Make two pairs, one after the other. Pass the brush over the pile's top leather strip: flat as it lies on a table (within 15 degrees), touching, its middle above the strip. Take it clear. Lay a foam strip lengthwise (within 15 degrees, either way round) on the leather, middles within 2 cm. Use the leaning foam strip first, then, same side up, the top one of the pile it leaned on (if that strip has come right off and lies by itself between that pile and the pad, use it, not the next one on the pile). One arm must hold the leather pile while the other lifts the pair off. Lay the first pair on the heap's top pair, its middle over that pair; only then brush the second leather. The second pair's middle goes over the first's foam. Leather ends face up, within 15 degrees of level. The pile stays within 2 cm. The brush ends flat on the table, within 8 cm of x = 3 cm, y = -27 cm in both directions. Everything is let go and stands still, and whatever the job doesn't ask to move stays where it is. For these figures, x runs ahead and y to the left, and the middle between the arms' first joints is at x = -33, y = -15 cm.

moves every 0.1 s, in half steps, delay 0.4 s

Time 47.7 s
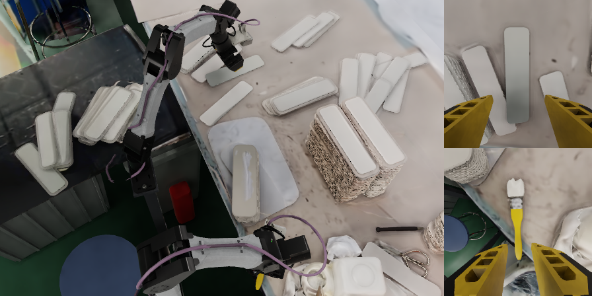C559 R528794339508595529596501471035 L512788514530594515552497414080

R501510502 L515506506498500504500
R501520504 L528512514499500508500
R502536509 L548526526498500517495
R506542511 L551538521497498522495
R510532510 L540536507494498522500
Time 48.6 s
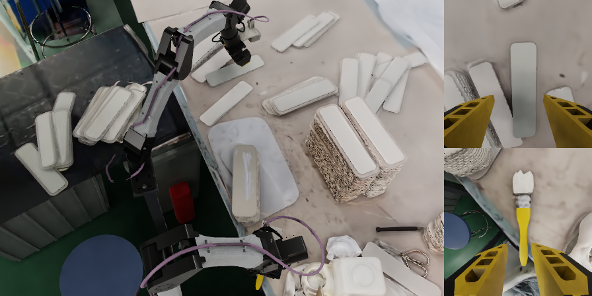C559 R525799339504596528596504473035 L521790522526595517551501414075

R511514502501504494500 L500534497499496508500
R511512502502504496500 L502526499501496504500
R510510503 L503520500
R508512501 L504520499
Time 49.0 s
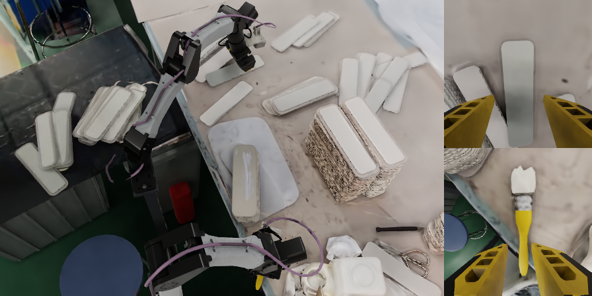C559 R525803340504596528596504473035 L522797521520597513551501414075

R506512501 L502526496
R506510501 L501528494
R506510501 L501524494
R508508501 L501522494
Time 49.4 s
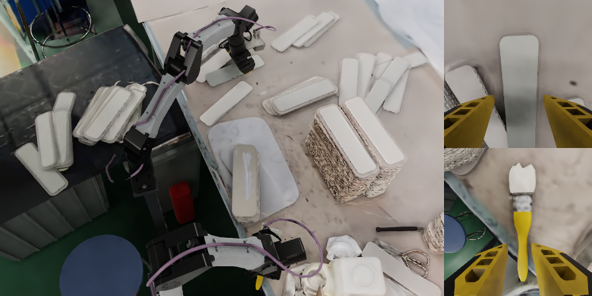C559 R526804340505596529596503473035 L522800521518597513551502414075

R506506501 L501518494
R506504501 L501514494
R506502501 L501512494
R506502501 L500514493
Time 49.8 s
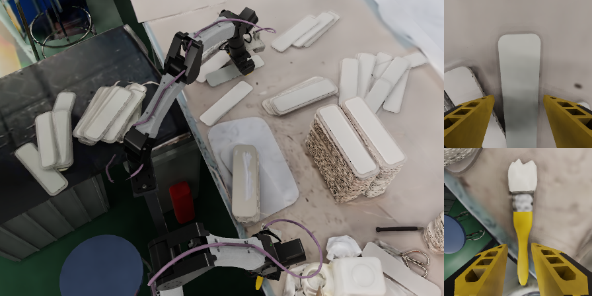C559 R526806340505596529596503473035 L522802521518597514551502414075

R506502501 L500514493
L500512493
L502506493
L504502495
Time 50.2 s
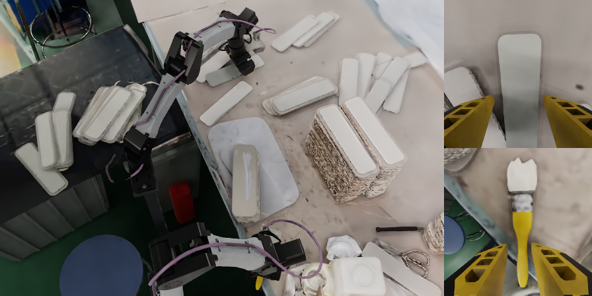C559 R526807340506596529596502473035 L522802522519597514551503414075

L502502496
hold
hold
hold
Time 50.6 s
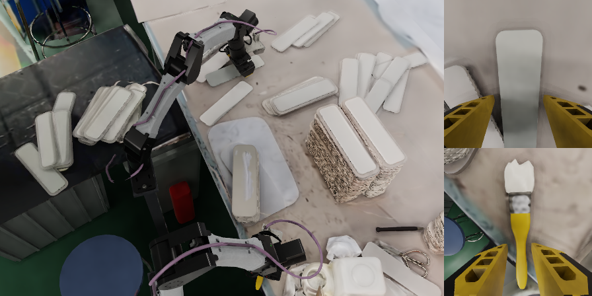C559 R527807341507595529596502472035 L522804521518597514552503415075

hold
R499500498498500501495 L498498501500500500495
R499500498498500501495 L498498501500500500495
R499500498498500501492 L498498501500500500492
R499500498500500500492 L498498501500500500492
R500500500499500498492 L498498501500500500492
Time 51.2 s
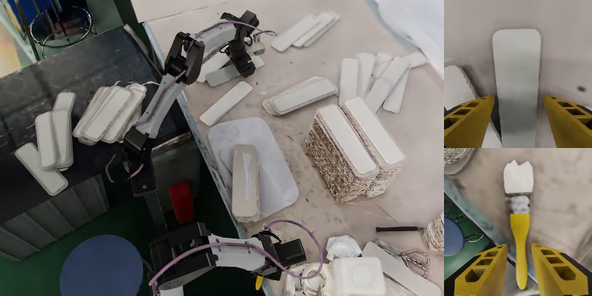C559 R527807341507595529596502471034 L522804520517598514552503415074

R500498500499500498492 L498498501500500500492
R499500498500500500492 L500498500500500500492
R499498498498500501492 L500498500500500500492
R499498498499500498493 L500498500500500500492
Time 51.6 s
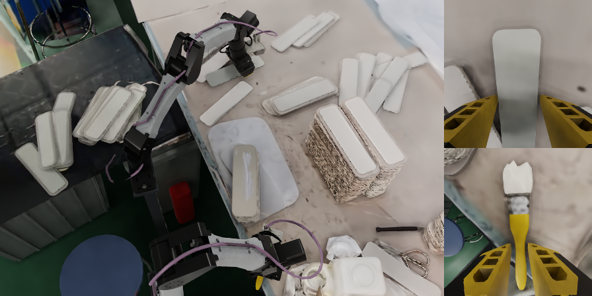C559 R527807341507595529596502471023 L522804520517598514552503415064

R500498500499500498495 L500498500500500500495
R500500500499500498495 L500498500500500500495
R500474500499500498506 L500482500500500500506
R499450498 L500466500
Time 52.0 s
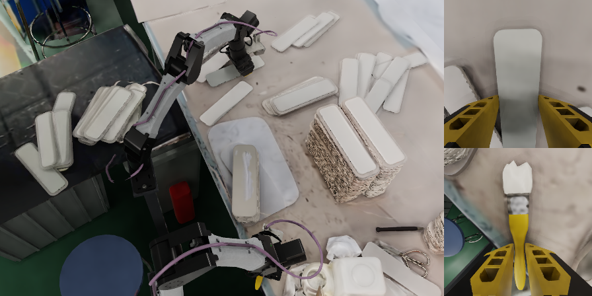C559 R527807341507595529596502471016 L522804520517598514552503415058

R498410511 L500442500
R504374525498498497500 L500426500
R500390553496498495500 L493434488500502500500
R485426569494500499500 L483448475496504501500
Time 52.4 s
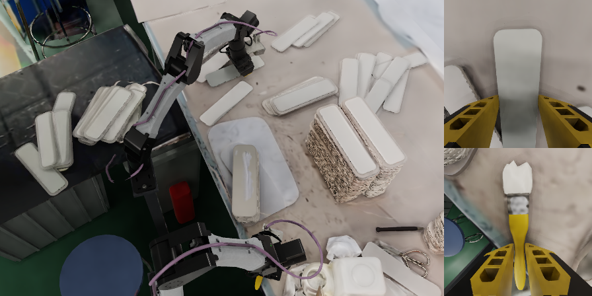C559 R526807341506596529596503471016 L522804520517598513552502415058

R469464574491502504500 L476456465494504502500
R471480575489504506500 L472448461497506500500
R485484577490508503500 L475440461504508495500
R493492580490508500500 L478442461504510492500
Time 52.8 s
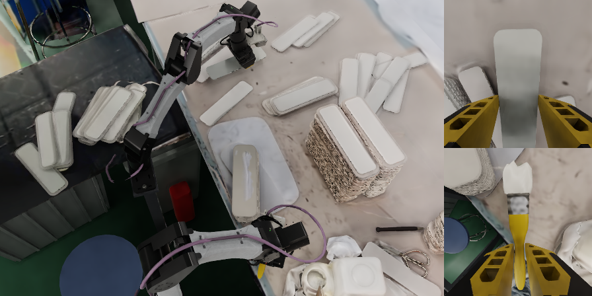C559 R527792347508595529596500474016 L523795521518597515552503415058

R500494556493510498500 L493452480507508490500
R501492557495508496500 L497460482506508488500
R501490564495508496500 L493470475506510488500
R499490584494504495500 L485470464504510489500
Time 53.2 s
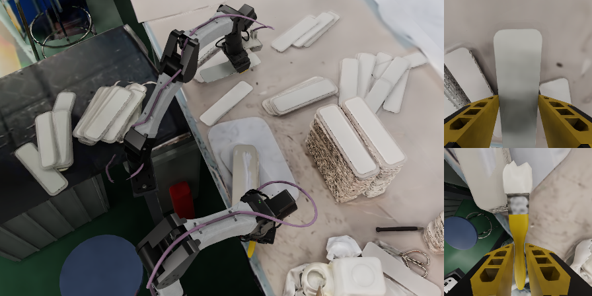C559 R520790360503597524597503477016 L517793514513599509551501414058

R501492567496504495500 L495464476506510488500
R500492563495506496500 L498458481506510485500
R500492566495506496500 L496462478506510485500
R499492584495504496500 L485470464503510488500
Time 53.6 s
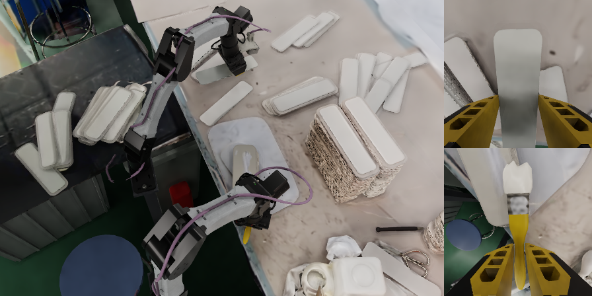C559 R518790367502598520597503475016 L514792510514599508549500413058

R495492566 L491468474504508489500
R497492558498504497500 L494466479506508488500
R499492551496506498500 L494468482506508488500
R501494557495504496500 L489472476504508489500
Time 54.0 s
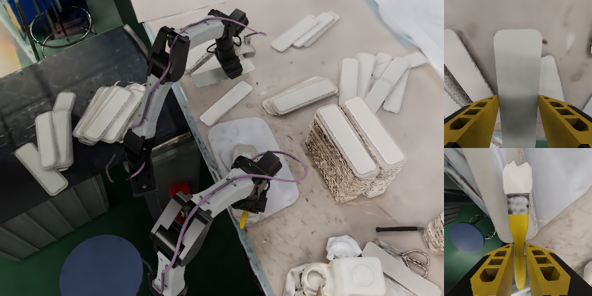C559 R515791381502599517597503476016 L511791504516599507546499411058

R498496557 L491472479504508489500
R498496544 L496470485504506489500
R504494525 L501474492504504489500
R507492522 L500476493503504490500
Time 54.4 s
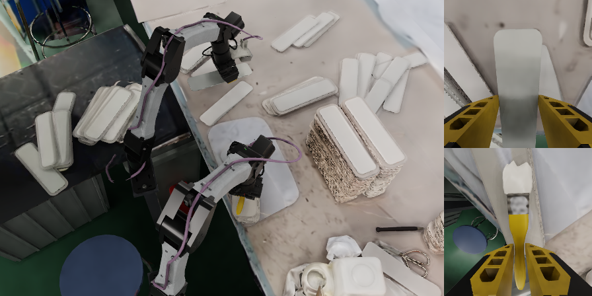C559 R513791390501599515597503476016 L507790499517598506544498410058

R507492522 L498476491503504490500
R506492528 L497476490503504490500
R505494529 L497474490503504490500
R505494529 L497474490504504489500
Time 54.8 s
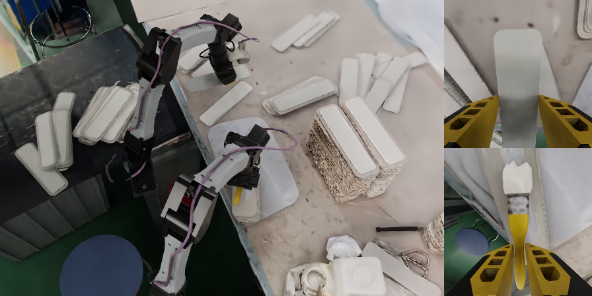C559 R511791396501599514597503476016 L506789497518598506542498409058

R506494528 L498474491504504489500
R507494525 L498476491503504490500
R508494517 L503474498504504492500
R508494511 L503476498504504492500
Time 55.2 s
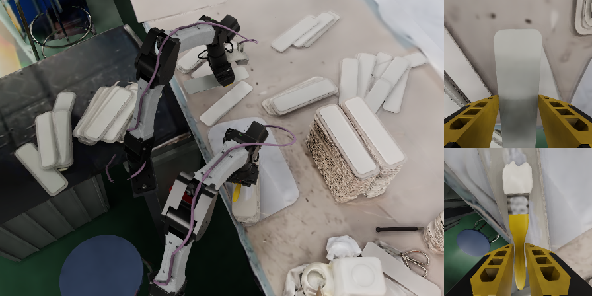C559 R511791399501599514597503476016 L505789495518598505541497409058

R510494510 L504478499504504492500
R510494510 L504478499504502492500
R510494510 L503478498504502492500
R508496511 L503478498504502492500
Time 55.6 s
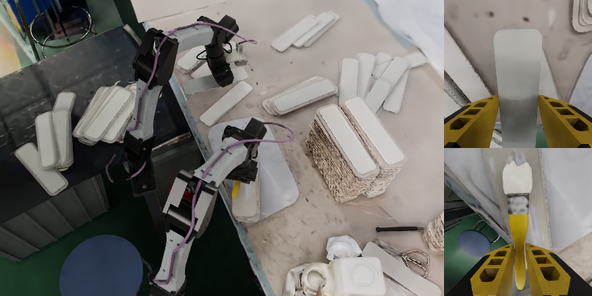C559 R510791401501599514597503476016 L504789494519598505541497409058

R505498506 L504480499504502492500
R502500503 L506486501501502494500
L503496500
hold
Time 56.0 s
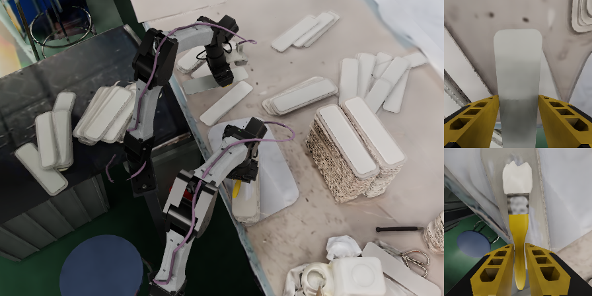C559 R511791402502599514597502475016 L504788494519598506541497409058

hold
hold
hold
R499504496498498501508 L500502500500500500508
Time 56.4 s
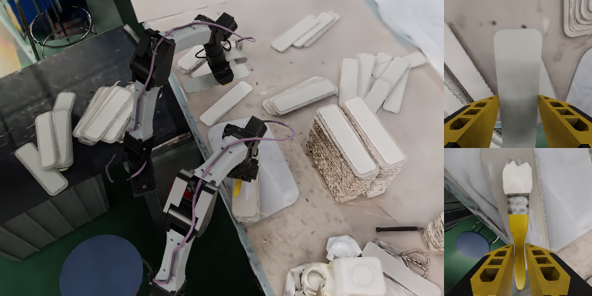C559 R511791402503599514597501475016 L504786494523597507540497408058

R499506488
R498510484498496501500 L501502494500510500500
R497512477 L502502489500522500500
R496514465494496502500 L502504483500530500500
R499508463 L501502479498536501500
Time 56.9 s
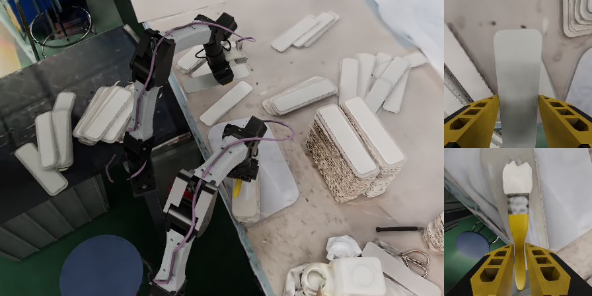C559 R511791402503599514597501475016 L504786494523597507540497408058

R502500460 L500504477498538501500
R505494454499498498500 L502502476498540501500
R505486451 L503502478498540501500
R504484446499498498500 L503502478500542500500
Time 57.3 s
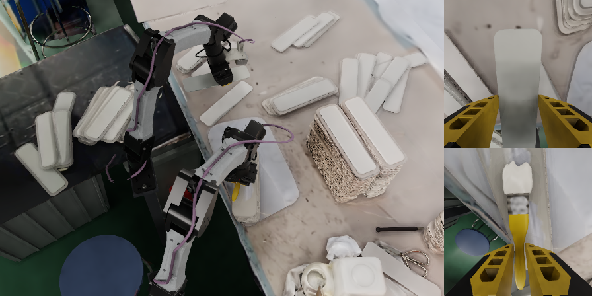C559 R510793400501599511597502476016 L505786493524597505533497406058

R502484446 L505502476500542500500
R502486446497498500500 L506502478499542498500
R502486446 L506502478497542500500
R499486446497496500500 L506500478497542500500
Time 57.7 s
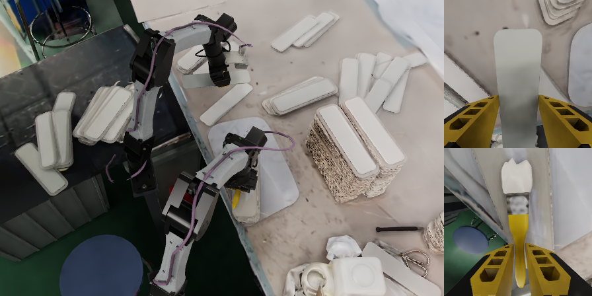C559 R510796394500600509597502476017 L504786491524597501514497401058

R498488444 L507502480497542500500
R499488446496496498500 L506506478497542500500
R500488450 L506508475496542501500
R499488456497496500500 L506510475496542501500
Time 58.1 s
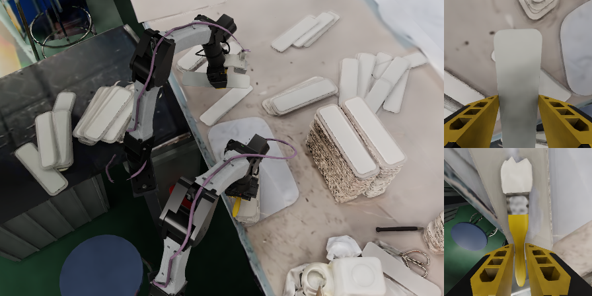C559 R510796388500600507597502476017 L503785488524597497495498400058

R498480461 L508510474494542502500
R499472468 L508512471494542502500
R493460470 L510512470494542502500
R487448470 L507512467494542502500
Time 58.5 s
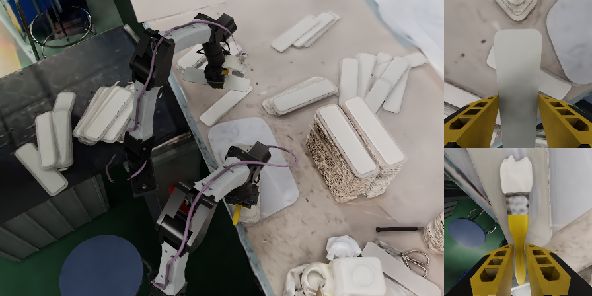C559 R510796382499600505597502476017 L502784487524597493478499402058

R494446446 L511510452494538502500
R506448425503500498500 L511510436494534502500
R508462428 L509510440494524502500
R519482425 L506506422494524502500
